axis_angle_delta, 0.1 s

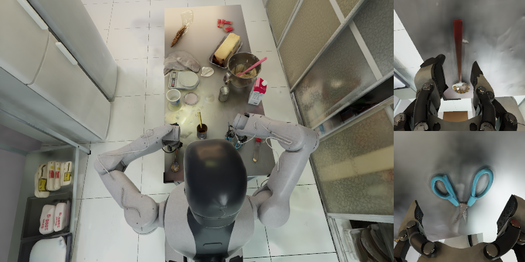R 403 -224 48, 1 1 -100, -45 -89 -2, 121. L 374 154 49, 0 0 -100, -12 -99 0, 36. Camera 13 34 1182, 38 -2 -93, -6 -100 -1

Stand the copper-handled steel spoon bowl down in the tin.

right position: -0.1 -0.2 -0.3; rotation: -0.69 0.71 -0.13 0.7
left position: 0.1 0.1 0.0; rotation: 0.98 -0.10 -0.14 0.3; gripper: 3.6
